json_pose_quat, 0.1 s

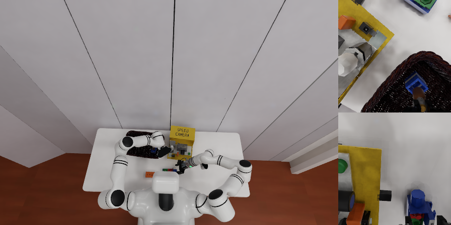R 258 -67 96, -2 50 -87, -100 -4 1, 45. L 410 114 111, 21 16 -97, -56 83 2, 13. Camera -96 -8 1435, 52 1 -85, 4 -100 1
{"right": {"position": [0.258, -0.067, 0.096], "rotation": [0.177, -0.695, 0.671, 0.189], "gripper": 0.045}, "left": {"position": [0.410, 0.114, 0.111], "rotation": [0.123, -0.292, 0.947, 0.046], "gripper": 0.013}}

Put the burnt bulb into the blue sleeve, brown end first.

{"right": {"position": [0.257, -0.067, 0.096], "rotation": [0.178, -0.695, 0.671, 0.189], "gripper": 0.046}, "left": {"position": [0.409, 0.114, 0.106], "rotation": [0.121, -0.291, 0.948, 0.047], "gripper": 0.000}}
